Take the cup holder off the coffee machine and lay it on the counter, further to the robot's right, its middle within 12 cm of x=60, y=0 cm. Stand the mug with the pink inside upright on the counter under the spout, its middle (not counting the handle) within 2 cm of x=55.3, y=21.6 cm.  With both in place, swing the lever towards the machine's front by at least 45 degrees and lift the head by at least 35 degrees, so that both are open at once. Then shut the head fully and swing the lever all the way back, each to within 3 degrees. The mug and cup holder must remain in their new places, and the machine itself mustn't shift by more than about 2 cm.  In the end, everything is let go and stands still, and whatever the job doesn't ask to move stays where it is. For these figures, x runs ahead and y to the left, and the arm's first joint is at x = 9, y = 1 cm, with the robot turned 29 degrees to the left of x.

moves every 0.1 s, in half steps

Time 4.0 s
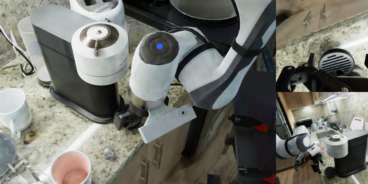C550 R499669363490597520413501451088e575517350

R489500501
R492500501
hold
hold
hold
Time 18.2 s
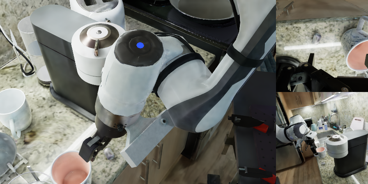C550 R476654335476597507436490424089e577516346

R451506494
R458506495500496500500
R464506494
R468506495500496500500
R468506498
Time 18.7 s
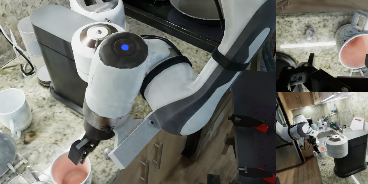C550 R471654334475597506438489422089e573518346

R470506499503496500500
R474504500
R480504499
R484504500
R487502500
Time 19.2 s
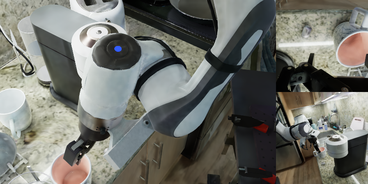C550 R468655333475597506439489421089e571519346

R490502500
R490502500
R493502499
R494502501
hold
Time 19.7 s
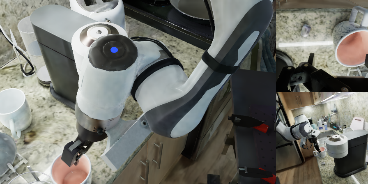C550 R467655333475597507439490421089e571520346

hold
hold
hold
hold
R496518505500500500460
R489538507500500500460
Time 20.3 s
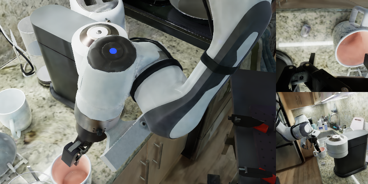C550 R467656334476597507439490421081e570521346

R489536504500500500460
R483544502499500502468
R481544498497500503477
R480542497498500506486
R481530495497502507495
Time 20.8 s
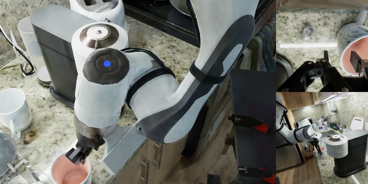C550 R466663335478597508440493420044e565524346

R481526495497502507500
R482522493495502506500
R482520493495502506500
R482520493495504506500
R484520495497502507500
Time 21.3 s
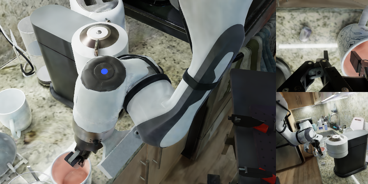C550 R465667335478597508440493420044e562527346

R484520495497502507500
R485518493495502506500
R488512493495504506500
R488506493495504506500
R491502492495504506500
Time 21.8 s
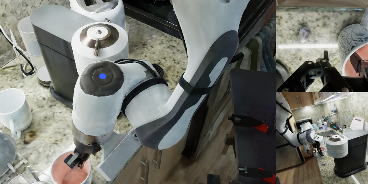C550 R464670336478597508440493420044e560529345

R491500492495504506500
R493500492495502506500
R493500492495502506500
R497502495496502505500
R500502497
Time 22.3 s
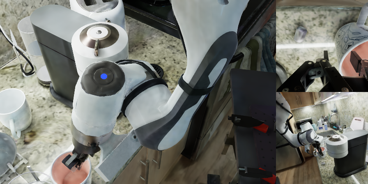C550 R463670335476597507440491421044e560529345

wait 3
R504498501
R504498501
R504498501
R503498503
R503498503
R502496501
R502496501500500500460
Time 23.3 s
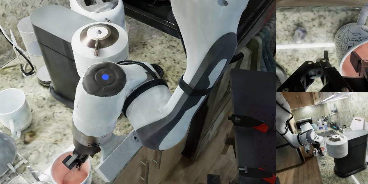C550 R463670334475597506439490421043e559530345

R502496501500500500460
R502496501500500500460
R502496501500500500469
R502496501500500500477
R503496500500500500486
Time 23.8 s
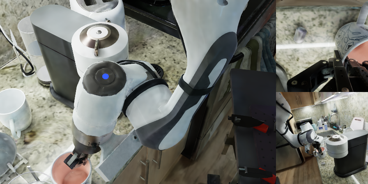C550 R463670335475597506439490421007e560529346

R501498498500500500494
R501498498500500500494
R501498498500500500494
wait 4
R498470499
R498442499
R509426508
R523416519501504498494
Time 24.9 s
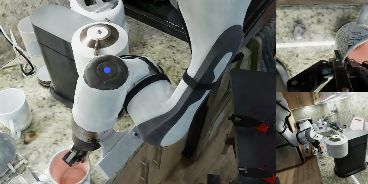C550 R463666334474596506440489421007e562527346

R551436538503508497494
R572458550501510496494
R586476556499512494494
R589486561498514496494
R585488560498514499494
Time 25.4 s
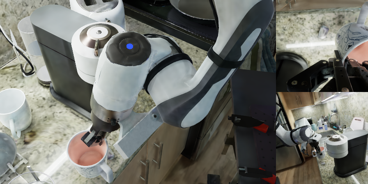C550 R475660344477597509435491425007e572519348

R579486558497514503494
R571488562497512503494
R566490565497512503494
R559490568499510504494
R552494573499508504494
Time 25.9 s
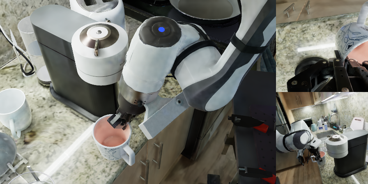C550 R490661356478597510429491430007e579515350

R547498579499504504494
R541502579499502504494
R538504584502502504494
R532506582
R527504575
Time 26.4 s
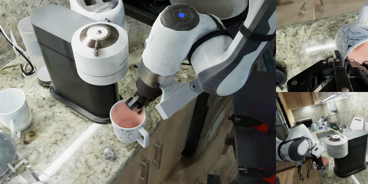C550 R500663371478597511426491433007e582514354

R517502562
R508506550
R502510542
R497514533
R493516531500498503494
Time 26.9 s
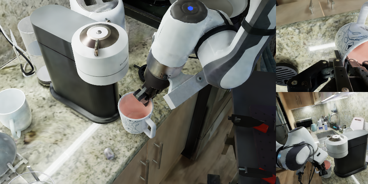C550 R505665378478597511426491434007e582514357

R488514524
R484516520
R482516519
R481520518
R479522519
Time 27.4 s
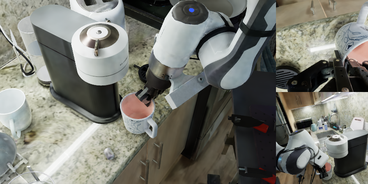C550 R506668379478597510425490434007e580515358

R476520517
R475514516
R472508513
R470504515503496503494
R470502515503496503494
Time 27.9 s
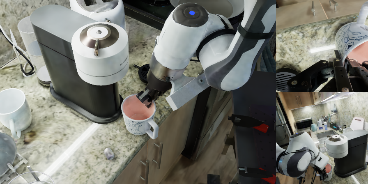C550 R506669380478597510425490434007e578516358

R470502515503496503494
R476504511
R484504507
R492504504
hold
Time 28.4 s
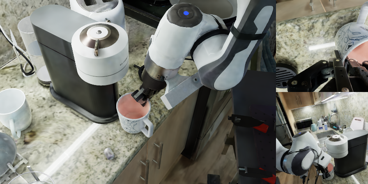C550 R503670381477597511427490433007e576518359

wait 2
R503498500
R503498500
R503498500
R503498500
R503498500
R503498500
R503498500
R503498500500500500527
R503498500500500500527
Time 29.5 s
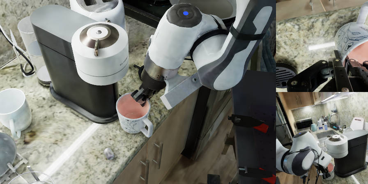C550 R502670382477597511427490433013e576518359

R504498498500500500526
R507502498500500500517
R510504498500500500508
R508504496
R507504495
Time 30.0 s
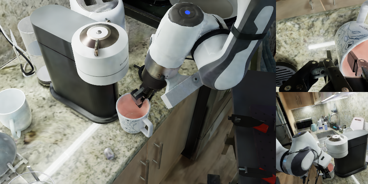C550 R503670382476597511427490433034e576518358

R504504495
R501502498
hold
hold
hold
R507462495500504500500
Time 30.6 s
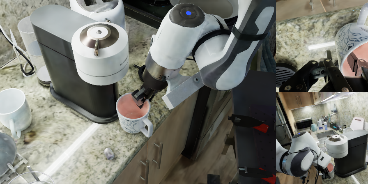C550 R503670381476596511427490432034e578517358

R514424488
R510386472504516498500
R509360463511528496500
R500346449517542495500
R493344435518548497500
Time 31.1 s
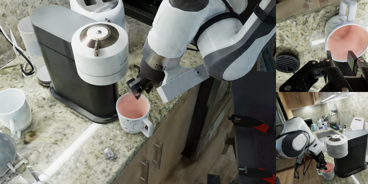C550 R501651376477596518419491442034e593509352

R487346433521552496500
R479350440521554496500
R468354451521554496500
R457358458521554496500
R441364468518554497500
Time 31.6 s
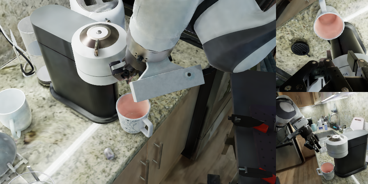C550 R496623365485592537405497469034e607505346

R428370475515552494500
R416382486512550494500
R405398493511548493500
R404446508508542491500
R411488516503534490500
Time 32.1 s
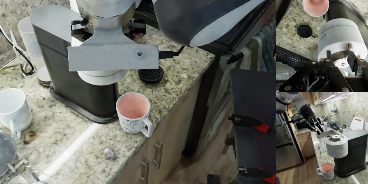C550 R482600367494587550400496495034e600507344

R428518514500526490500
R451538517499518489500
R469542516498512490500
R483540515499508492500
R491526508498506493500
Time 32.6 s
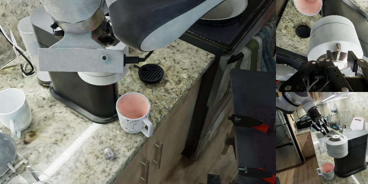C550 R475605371501586550400499504034e588510345

R493522505498504496500
R492520504
R491522505
R491526505
R491528505
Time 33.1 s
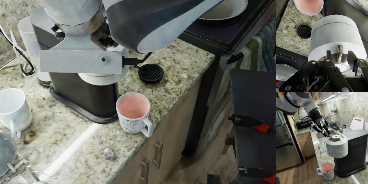C550 R476607373502586550400500505034e587511345

R491530505
R492526504
R492522501
R494518498
R494516495
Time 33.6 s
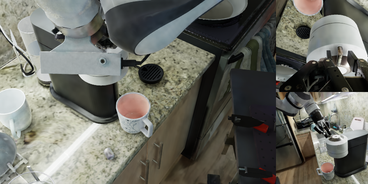C550 R475609374503586550400500506034e586511345

R494514495
R494514495
R495512496
R495508496
R497504497
R497502497
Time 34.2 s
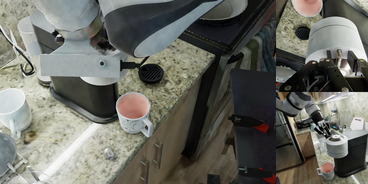C550 R475611374503587550400500505034e585512345

hold
hold
hold
R500500497498498499467
R501498496498496499467
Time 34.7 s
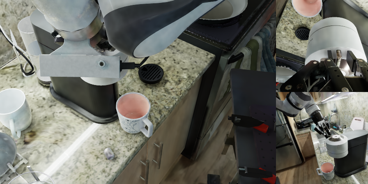C550 R474611373502587550400500505026e585512345

R503498497498496499470
R503498500500496497479
R504498501498496499488
R500498500500496500491
R507498501500480500492
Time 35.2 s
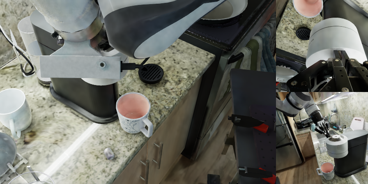C550 R475610373503587550400501505009e586511345

R514498501500464500492
R522498502500452500492
R529498505499444502491
R533498506502440501491
R537498509502438501491
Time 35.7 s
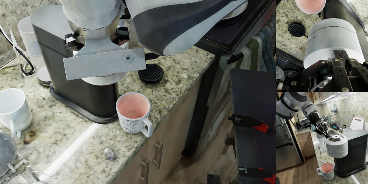C550 R477610373491587548402501480009e593508346

R537498512502438501491
R536498513502438501491
R533498516502440501491
R532498518500440503491
R531498519502440504491
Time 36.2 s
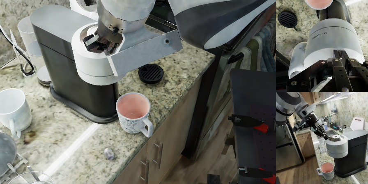C550 R482610374475588542415501447009e605506346

R528498523502440504491
R527498524502442504491
R524498524503442503491
R514472524490458490491
R502446520480474477491
